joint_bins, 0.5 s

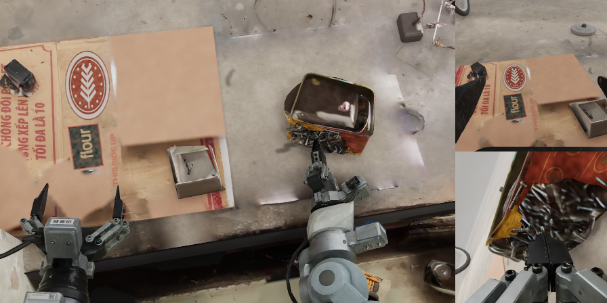R joints -70 78 2 76 80 33 1, 519 -176 47, 96 -11 -26, -28 -47 -84, 2. L joints 102 -73 -33 -127 -12 12 1, 418 223 263, 95 -13 -28, -15 -99 -4, 101. Camera 108 53 1078, 38 -5 -92, -14 -99 0

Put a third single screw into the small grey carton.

120 122 121 151 118 119 155 0 128 128 128 128 128 128 128 255
